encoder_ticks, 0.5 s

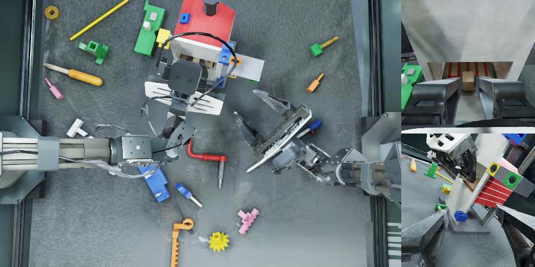R joints 9 32 58 -132 96 149, 109 -96 104, 64 77 10, 63 -59 51, 59. L joints 1 25 17 82 62 -125, 201 13 119, 88 -25 -41, -28 -96 -1, 13. Camera 2 -2 719, 8 1 -100, -1 -100 -1
2151,2414,2709,551,3137,3739,59,2059,2334,2236,2983,2750,623,13

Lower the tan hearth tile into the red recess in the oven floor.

2151,2414,2709,551,3137,3739,60,2066,2343,2225,2989,2745,625,0
